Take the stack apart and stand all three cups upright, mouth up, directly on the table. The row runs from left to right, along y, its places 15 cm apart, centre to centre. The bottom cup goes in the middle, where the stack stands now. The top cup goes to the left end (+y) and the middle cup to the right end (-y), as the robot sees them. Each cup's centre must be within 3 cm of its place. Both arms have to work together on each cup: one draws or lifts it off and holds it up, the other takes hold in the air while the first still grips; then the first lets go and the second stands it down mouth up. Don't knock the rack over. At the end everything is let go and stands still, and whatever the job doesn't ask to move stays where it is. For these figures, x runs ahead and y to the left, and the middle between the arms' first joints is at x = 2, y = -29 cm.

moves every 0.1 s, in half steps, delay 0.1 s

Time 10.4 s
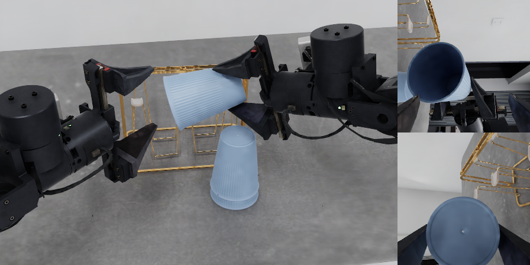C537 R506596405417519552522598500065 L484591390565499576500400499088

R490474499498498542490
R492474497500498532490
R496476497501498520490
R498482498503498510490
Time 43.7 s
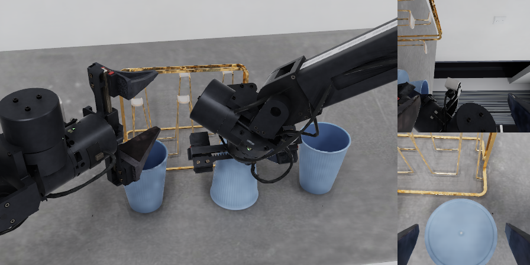C537 R514631406491577563599499515087 L485592389565500576500400500086

R498506498
R500504498
hold
hold
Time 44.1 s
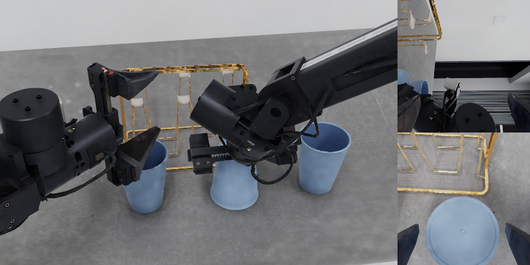C537 R514632406491577563599499516087 L485592389565500576500400500086

hold
hold
R500500500500500500460
R500500500500500500460
R500500500500500500460
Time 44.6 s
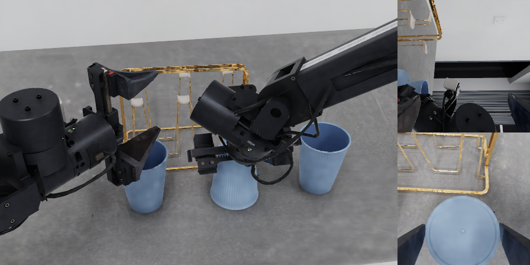C537 R514632406490577562599499516065 L485592389565500576500400500086

R500500500500500500460
R500500500500500500460
R500500500500500500460
R500488500
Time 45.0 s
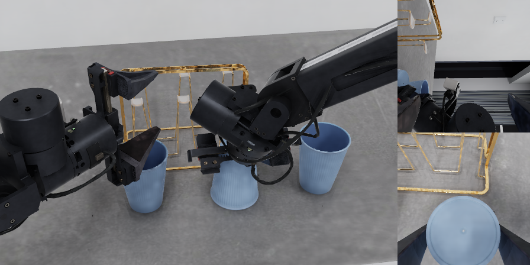C537 R514632406490577562599499516065 L485592389565500576500400500086

R500478500
R498460500499500510490
R496448501497500520490
R492450501496500532490
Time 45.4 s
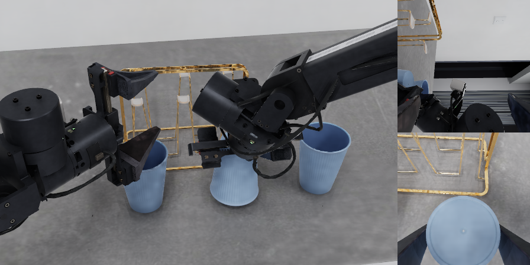C537 R514626405486578562599505516065 L485592389565500576500400500086

R488458498495500538490
R486464498494500544490
R484466500494500546490
R484464500493500548490
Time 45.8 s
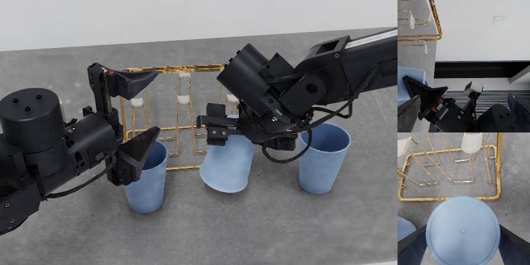C537 R513620405467574558594529515065 L485592389565500576500400500086

R482462500493500548490
R482460498493500550490
R482458500493500550490
R482458500493500550490
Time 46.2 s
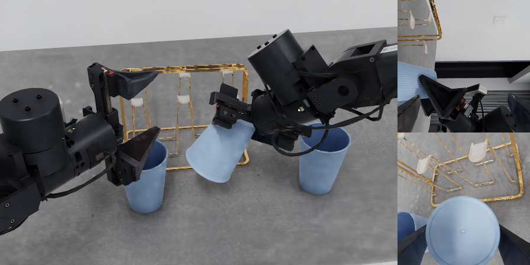C537 R511614405448565555582556512065 L485592389565500576500400500086

R482456500495500550490
R482456498495500550490
R482454500495500550490
R482452500495500550490
